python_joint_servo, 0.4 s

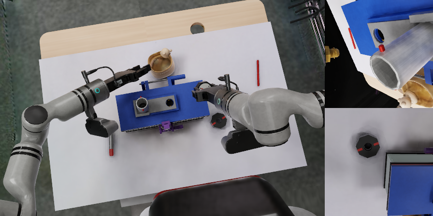R joints 53 84 -153 -117 34 73 -85, 326 -111 193, 41 13 -90, -8 99 11, 42. L joints -25 -109 106 51 -106 -45 -142, 422 50 156, 41 -76 -50, 30 64 -71, 40. Camera 155 35 984, 18 -3 -98, -17 -98 0
right.servo_j([0.928, 1.472, -2.662, -2.040, 0.586, 1.280, -1.485])
right.gripper.move(0.042)
left.servo_j([-0.431, -1.901, 1.845, 0.885, -1.844, -0.793, -2.473])
left.gripper.move(0.040)

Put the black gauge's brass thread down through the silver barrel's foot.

right.servo_j([1.225, 1.453, -2.753, -1.877, 0.909, 1.134, -2.066])
right.gripper.move(0.000)
left.gripper.move(0.039)
